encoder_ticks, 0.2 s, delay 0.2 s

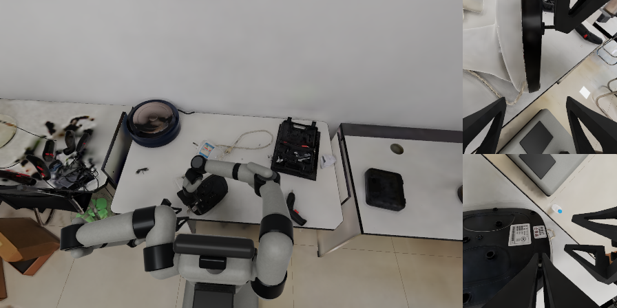R joints -64 -4 -81 -75 -42 -58 -63, 291 147 170, -11 -1 -99, -68 73 7, 5. L joints -13 87 -75 -110 54 -35 -22, 249 193 104, 52 -75 -41, -66 -66 37, 67. Camera -121 -34 1284, 52 2 -85, 7 -100 2
1324,2006,1126,1191,1565,1393,1335,5,1904,3041,1197,797,2660,1644,1803,67

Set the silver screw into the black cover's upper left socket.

1335,1985,1133,1222,1552,1380,1336,0,1904,3041,1197,797,2660,1644,1803,68
